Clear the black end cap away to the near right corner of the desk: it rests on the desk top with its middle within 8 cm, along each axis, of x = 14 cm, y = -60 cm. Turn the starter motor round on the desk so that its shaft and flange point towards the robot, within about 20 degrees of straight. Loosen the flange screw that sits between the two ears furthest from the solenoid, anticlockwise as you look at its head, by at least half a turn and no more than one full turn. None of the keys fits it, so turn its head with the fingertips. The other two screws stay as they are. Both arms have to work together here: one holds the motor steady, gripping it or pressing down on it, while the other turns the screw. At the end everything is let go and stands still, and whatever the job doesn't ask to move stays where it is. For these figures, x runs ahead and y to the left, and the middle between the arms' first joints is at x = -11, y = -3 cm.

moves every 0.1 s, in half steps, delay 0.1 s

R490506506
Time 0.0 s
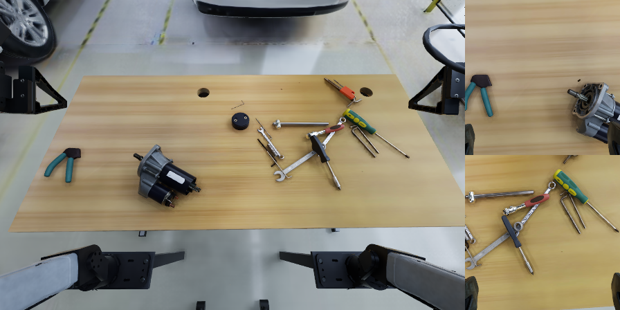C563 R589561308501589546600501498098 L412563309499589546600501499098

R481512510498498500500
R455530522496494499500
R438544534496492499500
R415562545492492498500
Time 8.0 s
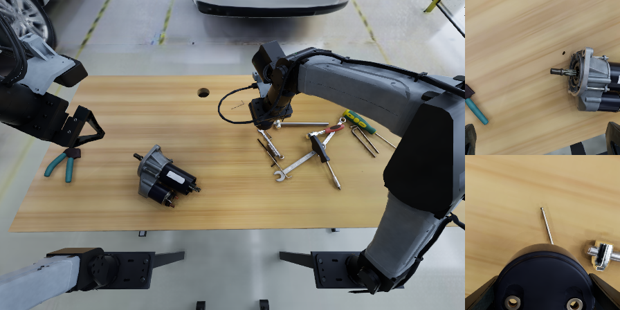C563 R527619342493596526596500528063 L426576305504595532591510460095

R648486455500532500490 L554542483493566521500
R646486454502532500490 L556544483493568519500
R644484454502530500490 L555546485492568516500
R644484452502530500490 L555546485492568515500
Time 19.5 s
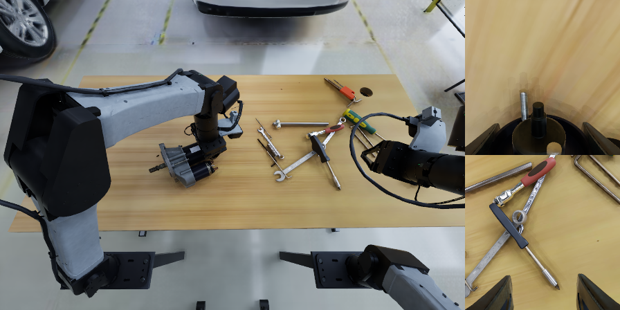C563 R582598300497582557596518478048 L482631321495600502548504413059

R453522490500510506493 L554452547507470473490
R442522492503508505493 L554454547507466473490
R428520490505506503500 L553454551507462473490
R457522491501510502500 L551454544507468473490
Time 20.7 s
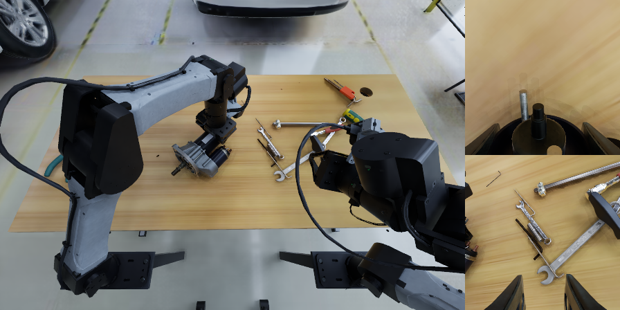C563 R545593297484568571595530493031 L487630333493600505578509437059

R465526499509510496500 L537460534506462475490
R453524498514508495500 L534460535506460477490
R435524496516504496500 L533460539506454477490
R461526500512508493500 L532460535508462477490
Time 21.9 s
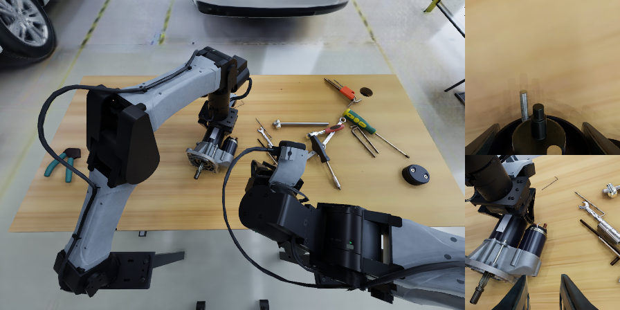C563 R512597295478550584594533505024 L488630338491600502595509471059

R452504502520502495500 L507460529509458482490
R440502501524502496500 L503462528509456482490
R424506499525500492500 L501462529509450482490
R451512500519502488500 L502462525507456481490
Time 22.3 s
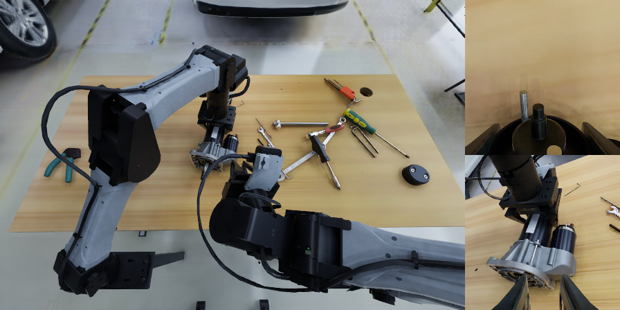C563 R500596295476540588593535510024 L487630339491600501598509484059

R454518501521502489494 L496466524506454483490
R446524503525502492494 L491470520506450483490
R440536499524502487500 L487472519506448483490
R460562502521506483500 L485486517504452484490
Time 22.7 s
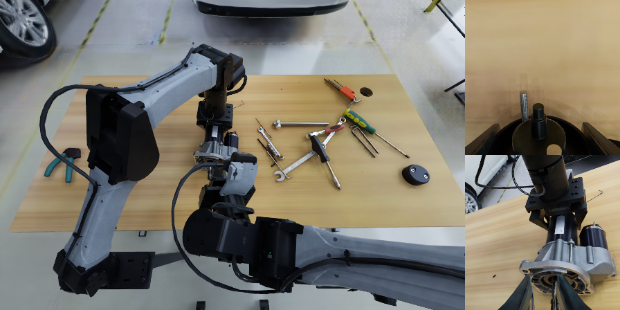C563 R489597295474530592592537514019 L486630340491600501600509498059

R476572504520508485500 L484496515502456484490
R491566504516508485500 L488498514502464484490
R503568503511508482500 L491500512501468486490
R508562502510508484500 L493502511499472487490
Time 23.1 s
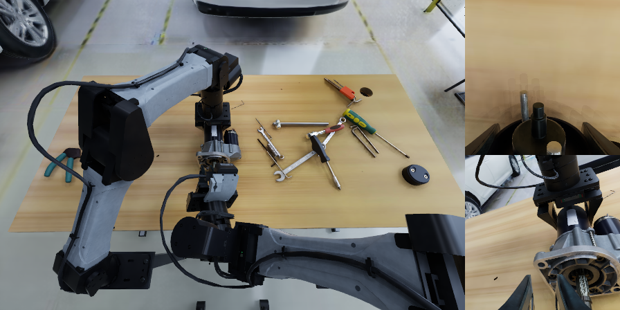C563 R483605295476521595592536516019 L484631340492600502599507508059

R510564502508508485500 L493502511499474489490
R512562501506506483500 L495504511499478489490
R513550499506506485500 L495504511499478489490
R513544499505504487500 L495504511499478489490
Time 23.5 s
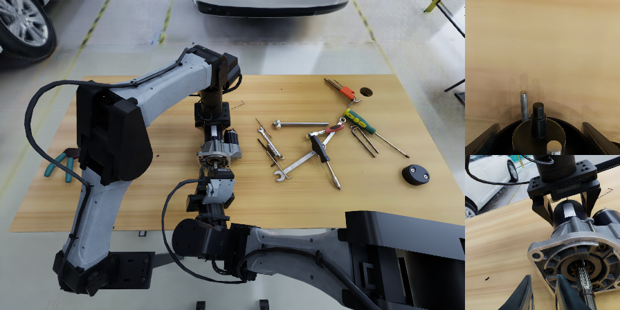C563 R482611296478518596593534514019 L484631340493600502599507509059

R513544497503504488500 L495504511499478489490
R513546497503504486500 L495504511499478489490
R513546497503504488500 L495504511499478489490
R511546499503504488500 L496504509500480490490
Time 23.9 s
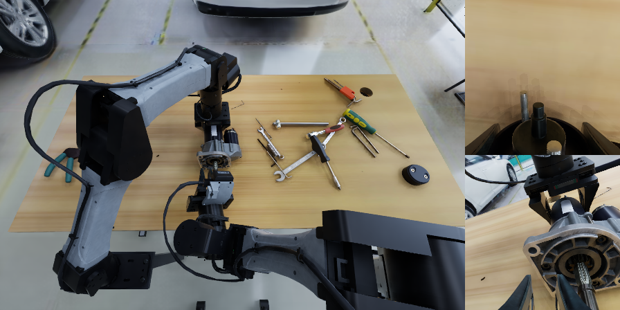C563 R481613297480516597593534514019 L484631340494600501599506511059

R511542497503504488500 L498502508501484494490
R511534497503502488500 L499500506503490497490
R511526497502502490500 L500498506502494499490
R511524497500502490500 L499498504
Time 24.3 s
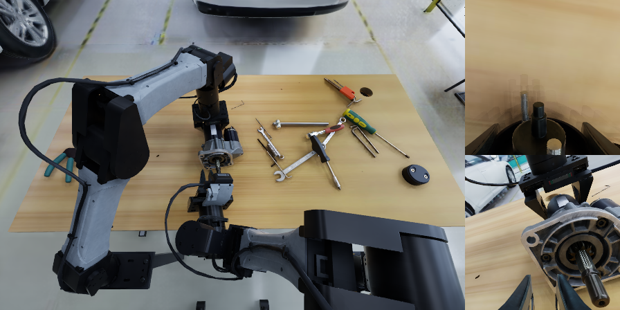C563 R481616297481515597593534514019 L483632341497600500598503517059

R511526497500502490500 L501498504
R512526495500502490500 L501498504
R509522496500502490500 L501498504
R509514496500500494500 L501496504
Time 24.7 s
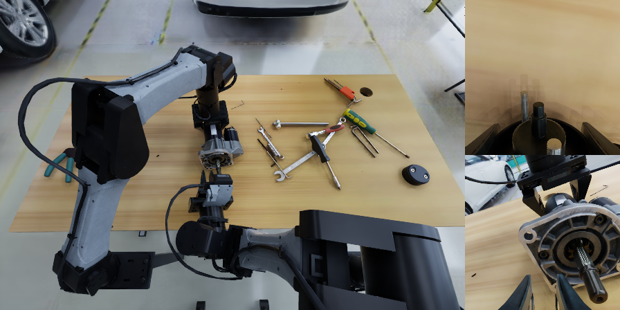C563 R482618297481515597594531513019 L483632341498600500598502518059

R507508498 L501498504
R506508500 L501498504
R506506500 L501498504
R504506499 L501498504
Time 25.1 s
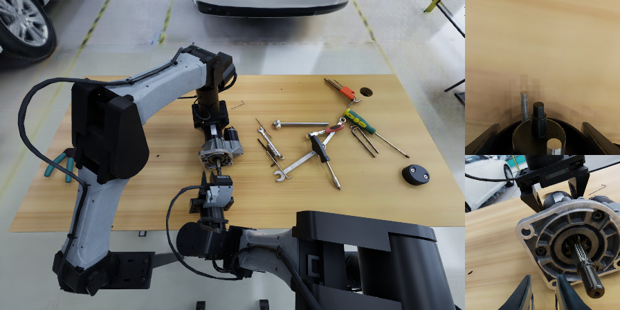C563 R482618297482515597594530513019 L483632341498600500598502518059

R502504499 L501498504
L501498504
L501498504
L501498504
L501498504
R496502509500504500500 L501498504
R493502521500508500500 L501498504
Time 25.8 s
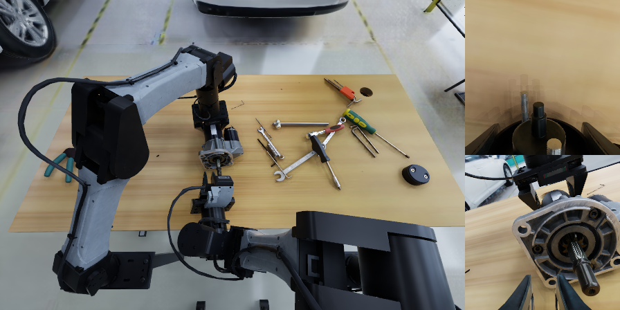C563 R483619296482516597595529513019 L483632341498600500598502518059

R488500530500512502500 L501498504
R481490536502514509500 L501498504
R482484539503514513500 L501498504
R489486536501512511500 L501498504
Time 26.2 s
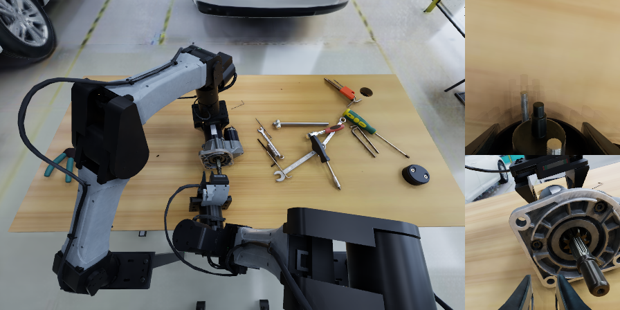C563 R482621299485517597596525510019 L483632341498600500598502519059

R492486531502510509500 L501496504
R490484531501510511500 L501496502
R489486528502510509500 L501496504
R489486528502510509500 L501498502
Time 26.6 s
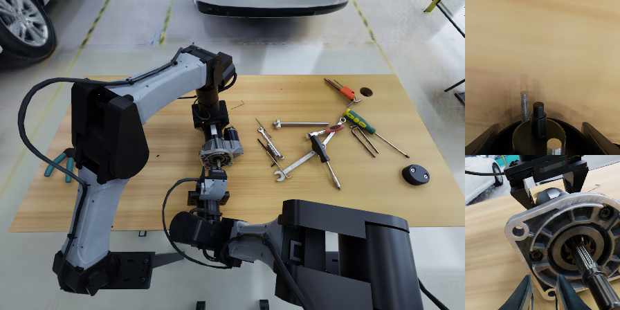C563 R481622302489517598597525507019 L483632341498600500598502519059

R491486527501508511500 L501498504
R491486527501508511500 L501498502
R491486527501508511500 L501498502
R489486526502508509500 L500498502
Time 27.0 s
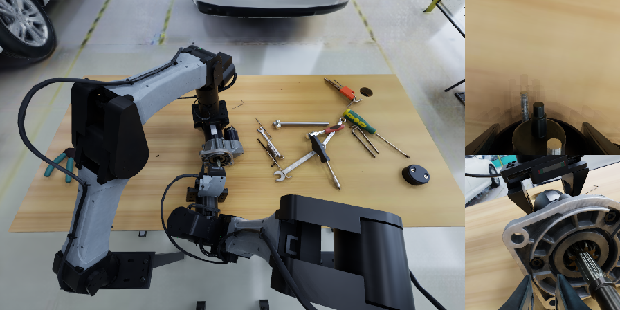C563 R481622304491517598597525504019 L483632341498600500598502519059

R491486527502508509500 L501498502
R492486525502508509500 L501498502
R493486521502506509500 L501498502
R494484517502506509500 L500498502
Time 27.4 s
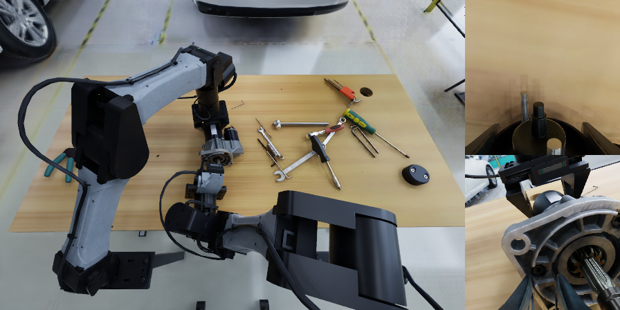C563 R480622306493517598597525503019 L483632341498600500598502519059

R492484515502506509500 L501498502
R492484515503506511500
R492484515503506511500
R497488512502504509500
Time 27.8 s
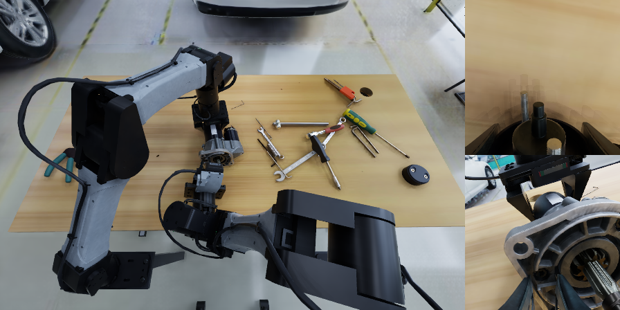C563 R480622307494516598597526502019 L483632341498600500598502519059

R498492508
R497496503
R498496501
R498496501
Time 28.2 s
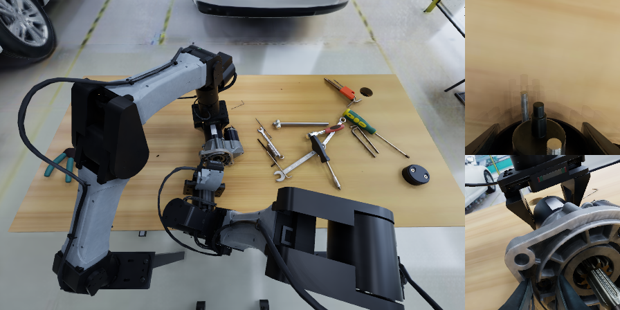C563 R480621308495516599596528501019 L483632341498600500598502519059

R498496501
R498496501
R498496501
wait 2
R498498500500500500481
R498498500500500500481
R498498500500498500493
